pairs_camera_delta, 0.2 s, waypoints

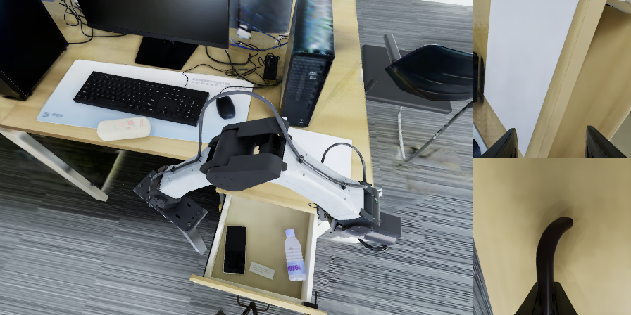R 45 458 778, 20 -44 87, 12 -87 -47, 9. L 235 77 686, 11 -30 95, 15 95 28, 47. Camera 683, 0 -49 -87

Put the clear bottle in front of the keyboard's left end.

R: position x=+1 y=-2 z=-1 rotation rx=+0.6 ry=+0.6 rz=-0.9 grip=-9 | L: position x=-10 y=+21 z=-3 rotation rx=-7.6 ry=-0.4 rz=-12.8 grip=+7
